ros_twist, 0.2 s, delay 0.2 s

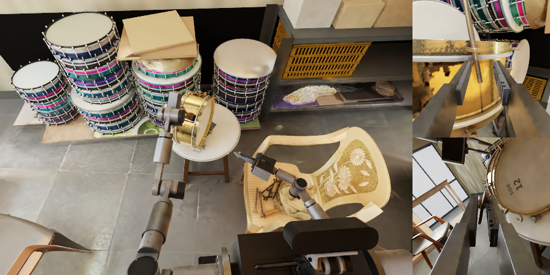R 533 30 365, 55 84 1, 71 -46 -53, 9. L 795 302 437, 74 -19 -65, 61 -23 76, 25. Camera -46 230 1328, 58 -4 -81, -7 -100 1

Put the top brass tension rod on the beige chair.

right_twist: {linear: {x: 0.000, y: 0.000, z: 0.000}, angular: {x: 0.00, y: 0.00, z: 0.00}}
right_gripper: {position: 0.000}
left_twist: {linear: {x: 0.015, y: 0.043, z: -0.020}, angular: {x: -0.04, y: -0.19, z: -0.01}}
left_gripper: {position: 0.026}
